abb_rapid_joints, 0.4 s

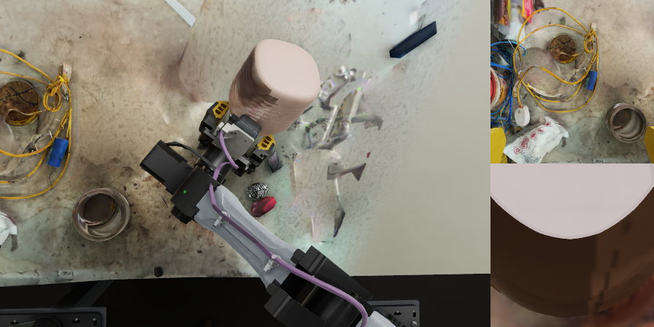R joints 51 135 93 -43 69 83, 395 -62 56, 75 -56 -36, -59 -81 2, 78. L joints 12 78 98 -82 7 11, 282 347 308, 48 -2 -88, -3 -100 1, 93. Camera 299 6 860, 2 -8 -100, 0 -100 8
T_ROB_R: MoveAbsJ [51.1,134.8,92.7,-42.9,68.9,83.1], vmax, fine, tool0;
T_ROB_R: g_MoveTo 78.5;
T_ROB_L: MoveAbsJ [12.0,77.7,97.8,-82.3,7.2,11.4], vmax, fine, tool0;
T_ROB_L: g_MoveTo 93.0;

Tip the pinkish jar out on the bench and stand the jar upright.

T_ROB_R: MoveAbsJ [49.7,144.3,101.8,-48.0,74.8,90.6], vmax, fine, tool0;
T_ROB_R: g_MoveTo 37.9;
